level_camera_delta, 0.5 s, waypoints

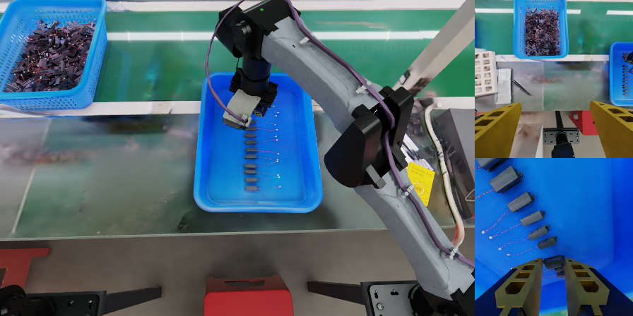R 38 515 366, -2 100 3, -91 -3 42, 26. L -399 230 200, 0 87 50, 100 -2 4, 93. Camera 547, 1 91 41, 100 -1 0

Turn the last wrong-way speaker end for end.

R500505499500500500490 L500500500
